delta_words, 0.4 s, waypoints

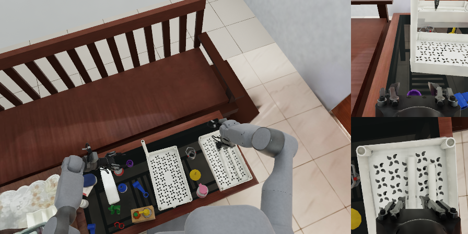R 250 1381 471, 1 100 0, 96 -1 26, 31. L -291 1356 406, 71 65 28, 37 0 -93, 61. Camera 1461, -1 90 44, 100 1 0

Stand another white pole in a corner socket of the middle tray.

R left 1 down 12 away 1 tipaway 1 ccw 1 tipleft 1 open 1 L right 0 tipaway 0 close 1
